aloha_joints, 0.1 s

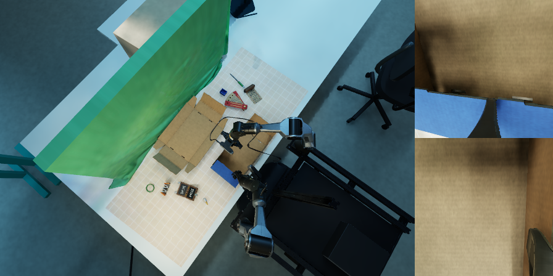R joints 35 123 -94 13 60 -62, 346 -9 48, -3 22 -98, 100 0 -3, 2. L joints -66 82 -37 33 45 11, 184 118 65, 39 2 -92, -92 11 -38, 64. Camera 319 238 1218, 13 -16 -98, -78 -63 0
[-1.153, 1.436, -0.651, 0.576, 0.788, 0.185, 0.64, 0.604, 2.144, -1.639, 0.224, 1.051, -1.079, 0.02]

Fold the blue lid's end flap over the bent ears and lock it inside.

[-1.198, 1.424, -0.620, 0.622, 0.787, 0.122, 0.64, 0.612, 2.157, -1.634, 0.235, 1.075, -1.080, 0.00]
